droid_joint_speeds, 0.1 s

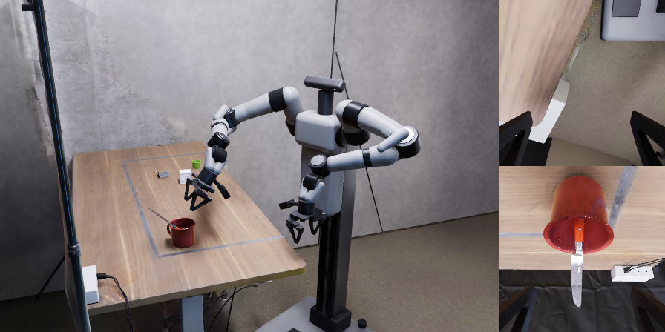R joints -59 41 -54 -104 -59 -14 -79, 603 -125 159, 53 -24 -81, 41 91 -1, 88. L joints -55 74 -75 -141 -6 58 -57, 352 187 57, 2 1 -100, -100 -1 -2, 89. Torso joints 640. Base. Camera 1490 1099 841, -65 -68 -34, -72 69 0

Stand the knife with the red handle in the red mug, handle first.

[0.01, 0.02, 0.00, 0.00, 0.00, 0.00, 0.00, 0.00, 0.00, 0.00, 0.00, 0.00, 0.00, 0.00, 0.00, 0.01, 0.000, 0.000, 0.000, 0.00]
